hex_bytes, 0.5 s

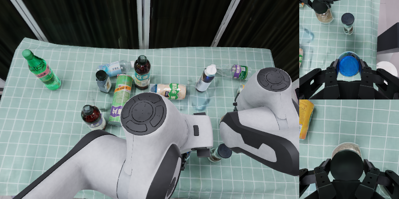R 352 751 223, 17 98 0, 1 0 -100, 64. L 116 607 98, 35 94 0, 1 0 -100, 37. Camera 844, 4 93 37, 100 -4 0

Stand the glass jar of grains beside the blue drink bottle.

8377FE6D28008067E8C0A8467FB9C5800800800FEF
